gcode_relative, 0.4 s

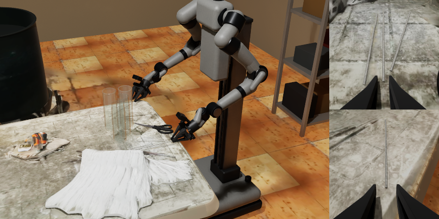R 418 -202 22, 78 41 -47, 46 -89 0, 26. L 390 242 12, 88 -7 -47, -8 -100 0, 15. Base. Camera 1141 1704 1120, -38 -78 -50, -90 43 0

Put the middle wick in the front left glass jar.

T1 G91 G1 X0.9 Y-0.3 Z0.6 A-0.1 B-0.2 C-0.1 S26.1
T2 G91 G1 X12.3 Y5.6 Z0.2 A-0.2 B-0.4 C0.2 S15.7
